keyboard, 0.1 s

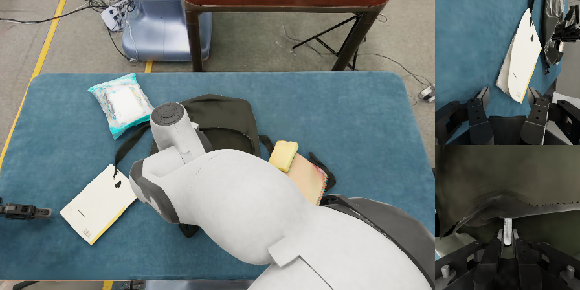R -114 814 246, -2 99 -10, 96 -1 -29, 12. L -513 802 124, 84 54 1, 54 -84 1, 55. Camera 851, -1 92 39, 100 1 0

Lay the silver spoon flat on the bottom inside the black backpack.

R> d1 f3 w2 i2 l1 x12
